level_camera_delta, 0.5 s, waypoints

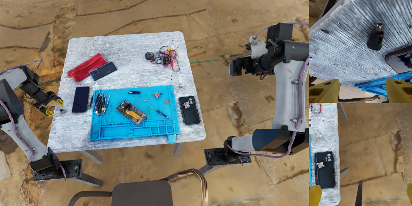R 365 576 468, -4 88 47, 100 1 6, 94. L -512 829 419, 41 88 -25, 52 0 85, 51. Camera 896, -1 88 48, 100 1 0

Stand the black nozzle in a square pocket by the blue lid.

L488500507500503501499
